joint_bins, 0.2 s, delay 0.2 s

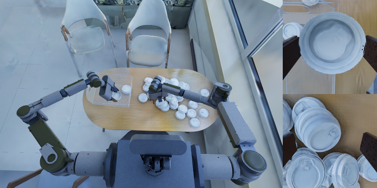R joints -21 92 -62 -107 -88 51, 489 -78 90, -7 -10 -99, -25 96 -8, 84. L joints 9 42 -102 -94 69 41, 473 248 206, 1 -33 -94, -100 5 -3, 79. Camera -18 35 1268, 43 2 -90, 3 -100 -1

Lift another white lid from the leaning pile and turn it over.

120 143 140 105 115 137 255 127 133 129 134 137 123 120
